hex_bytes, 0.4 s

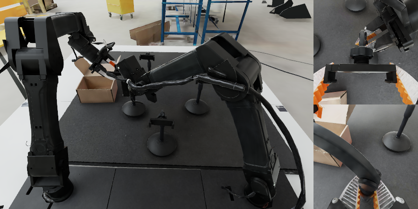R -104 418 610, -24 54 80, 96 3 27, 16. L -170 349 614, 71 70 -5, -6 -1 -100, 73. Camera 561, 0 65 76, 100 0 0

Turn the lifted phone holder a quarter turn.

7A08008377F87E77F1E527B98098447F57FF7EE5CE
